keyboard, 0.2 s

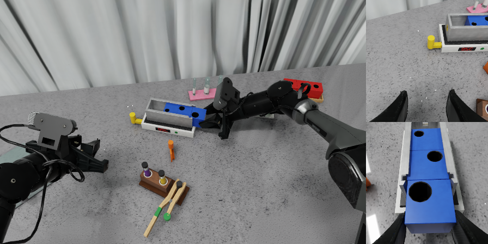R 65 600 472, -80 57 18, 22 0 97, 40. L -214 493 317, 22 57 79, 96 0 -27, 37. Camera 657, 0 80 60, 100 0 0

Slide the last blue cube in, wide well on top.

R> a1 r2 w1 x40 L> x1
